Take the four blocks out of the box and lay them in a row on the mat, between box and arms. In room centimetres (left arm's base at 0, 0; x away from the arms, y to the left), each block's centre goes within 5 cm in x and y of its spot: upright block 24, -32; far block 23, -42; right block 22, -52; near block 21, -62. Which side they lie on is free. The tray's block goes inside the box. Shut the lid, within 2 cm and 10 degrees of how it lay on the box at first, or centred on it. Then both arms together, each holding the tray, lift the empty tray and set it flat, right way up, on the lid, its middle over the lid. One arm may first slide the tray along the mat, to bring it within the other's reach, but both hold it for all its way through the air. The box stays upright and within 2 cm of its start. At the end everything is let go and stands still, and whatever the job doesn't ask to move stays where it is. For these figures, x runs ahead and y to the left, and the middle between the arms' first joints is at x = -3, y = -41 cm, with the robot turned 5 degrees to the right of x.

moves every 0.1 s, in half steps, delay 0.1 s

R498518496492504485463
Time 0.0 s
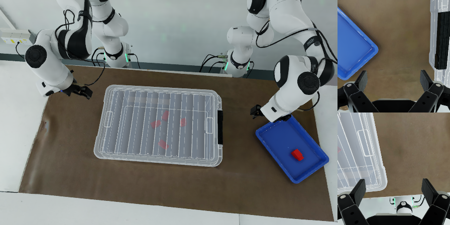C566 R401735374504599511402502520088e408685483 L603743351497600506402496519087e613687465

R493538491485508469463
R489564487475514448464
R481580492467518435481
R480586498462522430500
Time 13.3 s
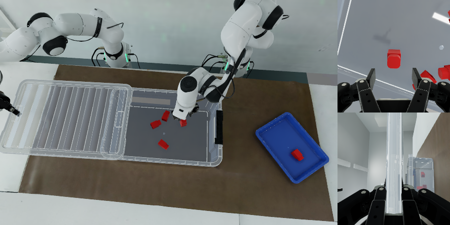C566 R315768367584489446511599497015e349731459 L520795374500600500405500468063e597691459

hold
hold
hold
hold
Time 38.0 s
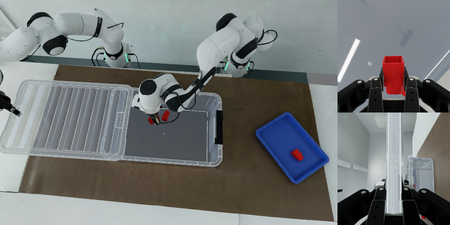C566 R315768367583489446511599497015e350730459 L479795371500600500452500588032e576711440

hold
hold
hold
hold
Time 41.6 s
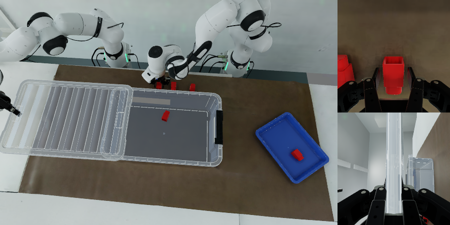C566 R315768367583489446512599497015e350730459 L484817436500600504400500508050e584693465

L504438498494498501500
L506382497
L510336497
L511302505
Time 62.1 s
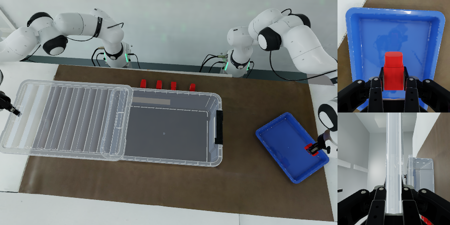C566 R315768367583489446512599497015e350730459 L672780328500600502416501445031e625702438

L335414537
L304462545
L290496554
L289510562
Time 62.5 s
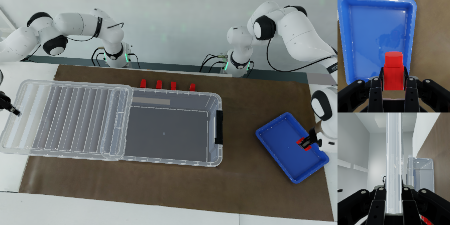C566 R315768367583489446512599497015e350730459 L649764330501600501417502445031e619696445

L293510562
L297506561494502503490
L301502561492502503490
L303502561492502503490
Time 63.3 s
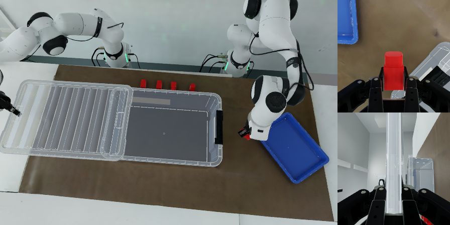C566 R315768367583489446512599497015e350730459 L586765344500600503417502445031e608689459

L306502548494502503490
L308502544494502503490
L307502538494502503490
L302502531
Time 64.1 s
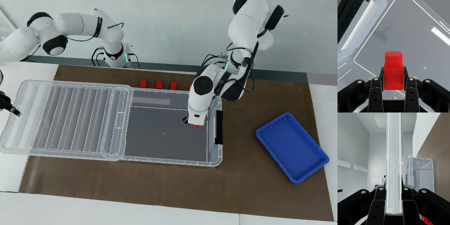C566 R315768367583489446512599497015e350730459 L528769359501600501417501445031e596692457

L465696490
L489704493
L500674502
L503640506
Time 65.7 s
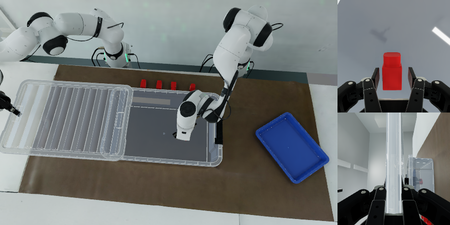C566 R315768367583489446512599497015e350730459 L520814356500600500416500445051e587702445

L503286512
L503272512
R524502499 L529292505504512502508
R548502499 L556320494504522502508
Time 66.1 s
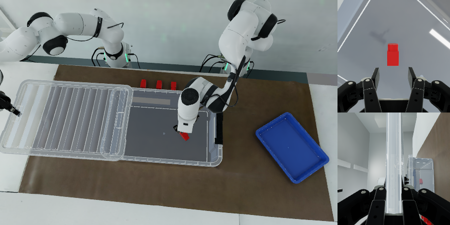C566 R315768367583489446512599497015e350730459 L521785356501600498417500445051e591696452

R588502499502502502490 L608384477506550499508
R623500499 L649434462506572497500
R661494499 L678476455506584495500
R685488503 L692496456506590495500
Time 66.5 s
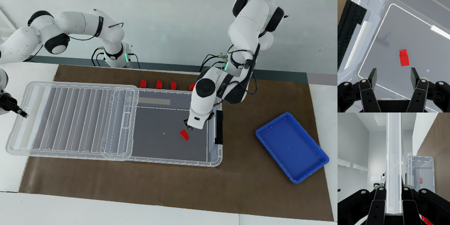C566 R326770365584489447512599498015e355724458 L537766350502600497406501465059e597692456

R700488509 L697502463506592495500
R707488515 L693500466504592496500
R705490519502506500490 L689498464502592498500
R701490521502506500490 L687496462500594498500
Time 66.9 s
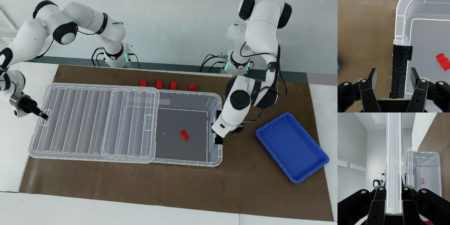C566 R354771362584490447512599499015e370709459 L568767341505600498400505508059e604691456

R695490522500506500490 L687498460500594498500
R691488518498506502490 L685498459498594498500
R680486513498508500490 L683504457498594498500
R672482506496510500490 L680512453500594498500
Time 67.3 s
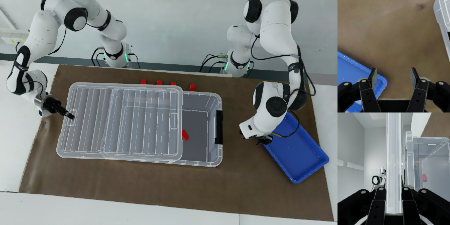C566 R385772363585491448511599502015e384697465 L599768333506600496415507552059e610691455

R647480505496512498490 L672526450500582498500
R625480505496510498490 L665540445500572500500
R589480505496510498490 L654554438500548504500
R559478502494510501490 L646562434501530506500
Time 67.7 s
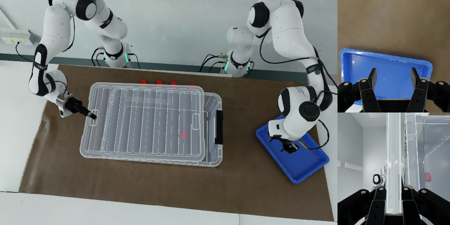C566 R411773364585492448511599503015e393691470 L629772328508599494441510580059e616692452

R524476498494510501490 L642572431499516508500
R502476496494510501490 L637578427499510508500
R489476493494510499490 L637584427499508508500
R485478492492508499490 L637586425499508508500
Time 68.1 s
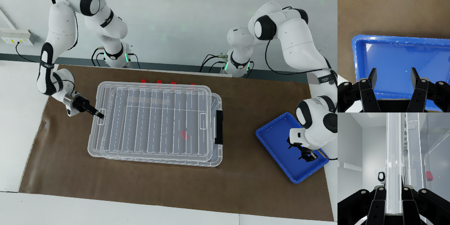C566 R418773365584492447511599503015e396689473 L654783322508600494446509584059e622699442

R485478492492508499490 L637586425497508506500
R485478492492508499490 L635584426497508506500
R487480493494506501490 L610568432497508506500
R490484497 L586552439497508508500
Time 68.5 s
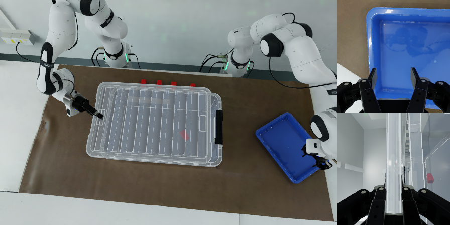C566 R417772364583491445511599501015e396689473 L676797315508600495446508584059e630709430

R494488501 L545528451495508509500
R498494502 L512508465497508508500
L492494477497508508500
R504504502 L484486484499508508500
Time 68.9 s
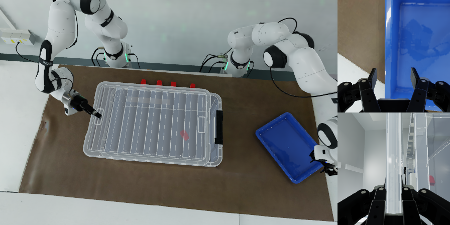C566 R416770364582490444511599499015e397689475 L687804310508599494446510584059e635718424

R504504500 L483488488499508508500
R502504498 L483490492499508510500
L487496491499506508500
R498502496 L493500495500504504500
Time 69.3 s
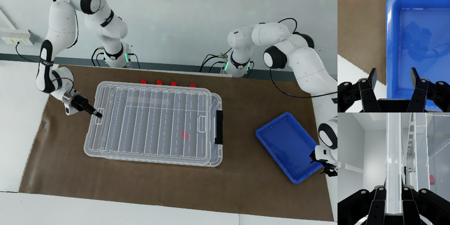C566 R416770364583491444511599500015e397689475 L685802309506600493448509585059e635719424

L500504496
L502504498
hold
hold
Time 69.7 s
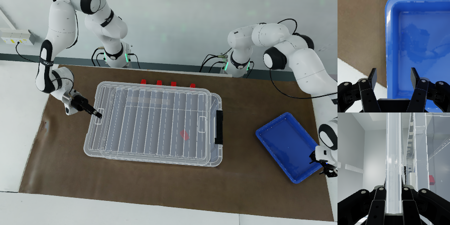C566 R416770364583491444511599500015e397689475 L684802308505600493449508586059e635720423

hold
L502498502
hold
hold
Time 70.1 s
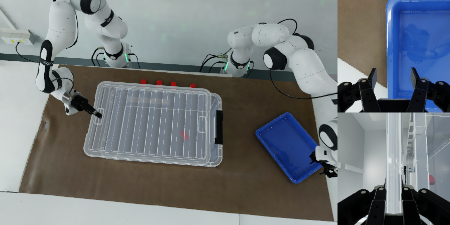C566 R416770364583491444511599500015e397689474 L685802308505600493449508586059e636720423

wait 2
R500516498 L500520500
R500530498 L500540498
R500542498 L502560498
R500550498 L503574494
R500538496 L505576491
R500526496 L503572490
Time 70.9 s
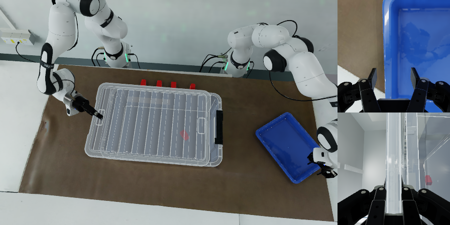C566 R416775364582491444511599500015e396690472 L685809309504600495449507586059e636723421

R500518496500498500527 L501548492
R498512496500498502527 L499526494
R500510498500498502527 L500508496494500501460
R500512500500498502516 L500498496494500501460
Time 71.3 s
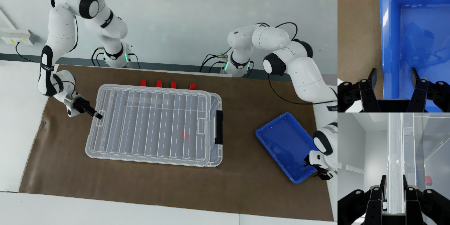C566 R416776364582489444512599499033e395691470 L685817308504600495449506586059e637726420

R500514500 L500498498496500500460
R500516502 L498500498496500500460
R500516502 L496500500496500500471
R500512502 L496502500498500500475
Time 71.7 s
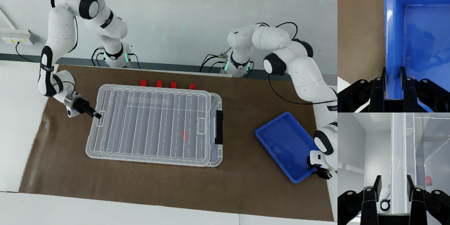C566 R416776363582489444513599499042e395691470 L686817307504600494449507586025e637726420

R500508504 L496502500498500500475
R502504504 L496504500498500500475
R503502506 L496504500
R503500506 L496504500
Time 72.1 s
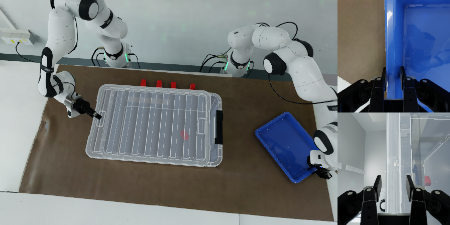C566 R416777363582489444512599500042e395692469 L686817307504600493449508586024e637725420

R503500506 L496504502
R503500506 L498504502
R500500504 L498504502
L498504502
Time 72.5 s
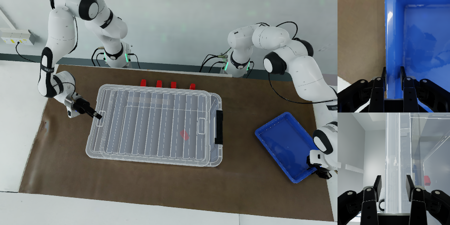C566 R416777363582490444512599499042e395692469 L685816307504600493449508586024e637725420

L498504502
L498504502
R476498502500500504500 L489492513
R452500505501502508500 L478480524
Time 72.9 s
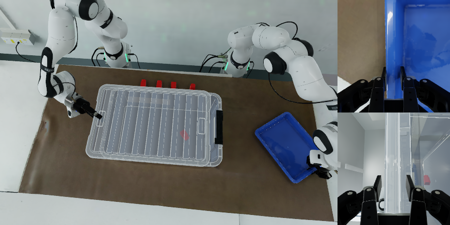C566 R416778364583490445511599500042e394692469 L685816307504600493449509586024e637724421

R422502506501504514500 L460480544
R402504506502506516500 L446482564
R406502504502506516500 L438486577
R420502502501504514500 L433488585
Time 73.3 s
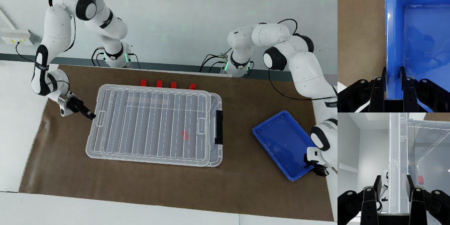C566 R406778365583495444505600499042e392691470 L681815311503600492450509586024e635718424

R454502499503502508460 L433488589
R479502496502502504460 L437488589504496496490
R512504495504502502460 L439488589504496496490
R534506496504500500477 L443488586503496494490
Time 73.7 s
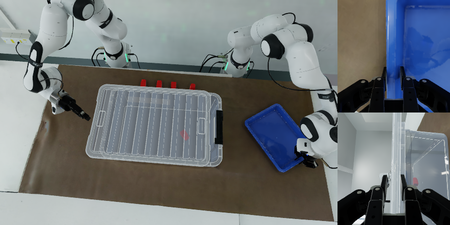C566 R398778365582499443500600498016e391691471 L670815321502600492451508587023e630708432

R552506497504500500493 L446488584503496494490
R564504497 L448488584501496494490
R568502499 L448486582501496494490
R566496501502506498500 L448486580501496492490
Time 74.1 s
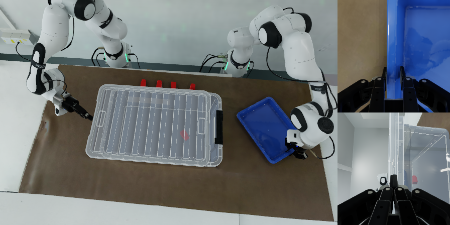C566 R403779365584500445499600499001e392691471 L660816332501600492451507587023e626700440

R573498502502508498500 L448486580503496492490
R579498504502506498500 L448484576501496492490
R565498503502506498500 L447484574501496494490
R549498505502506498500 L449484574501496494490
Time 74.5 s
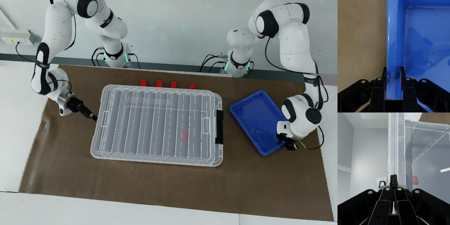C566 R409779364583501445499600500001e394690472 L651816344501600493451507587023e622694449

R513476505502506498500 L455484567501496494490
R486456505500504496500 L460482560499496492490
R481410490514502521500 L476482539499496492490
R475370474531500547500 L492482521499498494490
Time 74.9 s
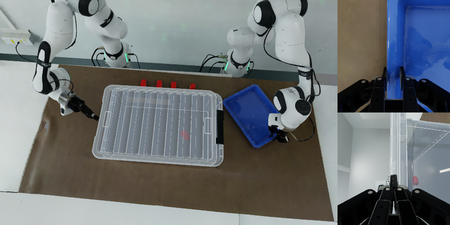C566 R410777364583502444497600500001e396689475 L643816354502600493450507587023e620690457

R502348460543498570500 L505482506499498494490
R539334452547498584500 L512484497501496494490
R596370458547498586500 L511486493501496494490
R631418464547498586500 L511486493501496494490
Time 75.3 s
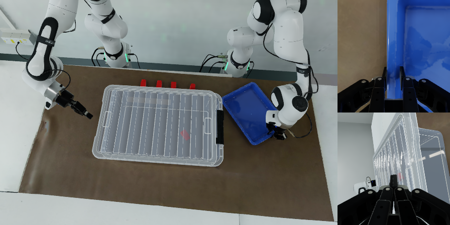C566 R409758359577543453461590519001e403684489 L641815356502600492450507587022e619689460

R657470467547498584500 L511486493501498494490
R669502466549498583500 L509486493
R675512464549498581500 L509490493
R677510461549500579500 L507494493
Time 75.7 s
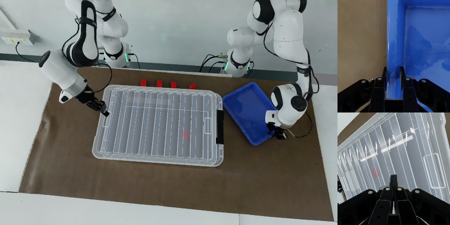C566 R433750358545585472423553535001e411683494 L642814356504600492450509586022e619688461

R679510465548500571540 L506496495
R678512467547504565540
R682514475532514537540
R691518482519522512540 L498504498
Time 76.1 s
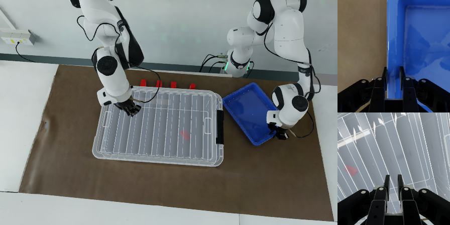C566 R460750359506600493409508540022e416687477 L643813355505600493450509586022e619688461

R691522502510528495532 L498506498
R686516525505528491519 L498506498
R685508543503528490506 L498506498
R690506551499528490500 L498506498
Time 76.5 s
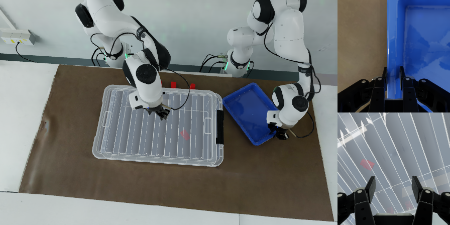C566 R488753359506600498414506550061e424695463 L643813355505600493450509586022e619688461

R693510554499528490500 L498506498
R695516556499530488500 L498506498
R690520567499530488500 L498504500
R687522575499530488500
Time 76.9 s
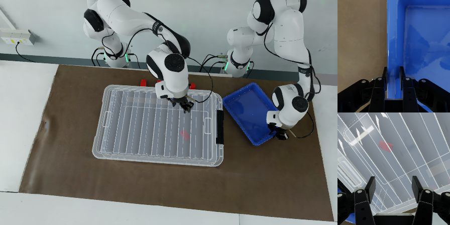C566 R516753368511599495421511560061e432697463 L643813355505600493450508586022e619689460

R677524592499530488500
R668522605501528488500
R655522621501528488500
R644524632499528488500
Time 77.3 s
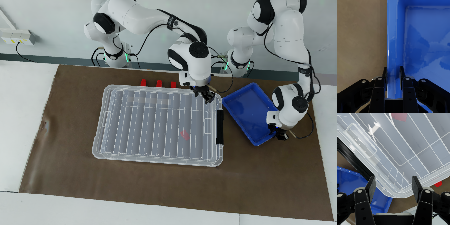C566 R542755382516598492430517570061e440700464 L643813355505600493450508586022e619689460

R637528641499530490500
R632532647499530490500
R628542646499530490500
R627552642497530488500
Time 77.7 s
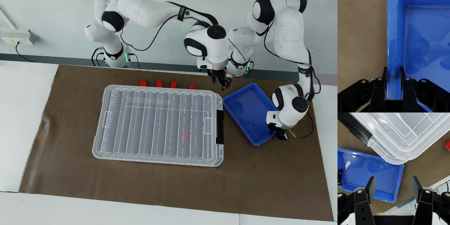C566 R564757403521597489441522578061e446700469 L643813355505600493450508586022e619689460

R617584617499526490500
R608612593499522494500
R586642551502516496500
R573662521502512498500
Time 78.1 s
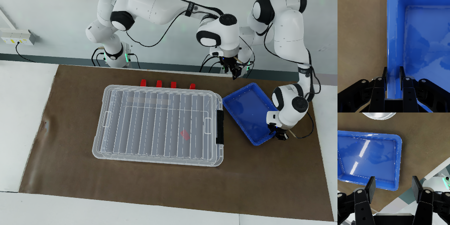C566 R582767421525596485451526583061e453703472 L643813355505600493450508586022e619689460

R558670498502508500500
R549672489502506500500
R541644490502506500500
R538616494500506500500
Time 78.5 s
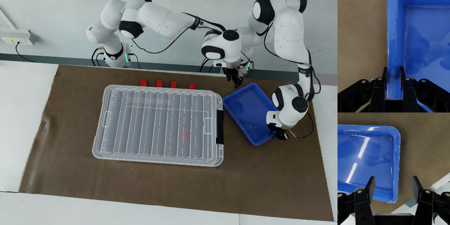C566 R589791420525596485452525584061e461712469 L643813355505600493450508586022e619689460

R528568499500506500500
R523532504500506498500
R517508506500508498500
R511500507498508498500
